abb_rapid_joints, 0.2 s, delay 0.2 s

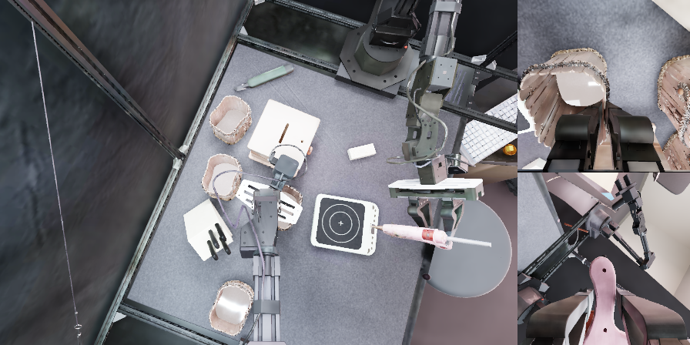R joints 12 -5 22 87 21 141, -177 25 305, -53 78 -32, -61 -8 79, 22. L joints 19 18 8 -5 54 27, 148 43 78, 0 -18 -98, 100 -7 1, 2. Camera 135 148 914, 7 -20 -98, -94 -35 0
T_ROB_R: MoveAbsJ [11.5,-5.4,22.2,87.1,20.8,140.6], vmax, fine, tool0;
T_ROB_R: g_MoveTo 22.3;
T_ROB_L: MoveAbsJ [19.4,18.4,7.8,-4.5,54.1,27.1], vmax, fine, tool0;
T_ROB_L: g_MoveTo 2.4;

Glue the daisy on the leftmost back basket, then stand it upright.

T_ROB_R: g_MoveTo 0.0;
T_ROB_L: MoveAbsJ [19.3,18.5,8.0,-4.5,54.0,27.1], vmax, fine, tool0;
T_ROB_L: g_MoveTo 22.0;
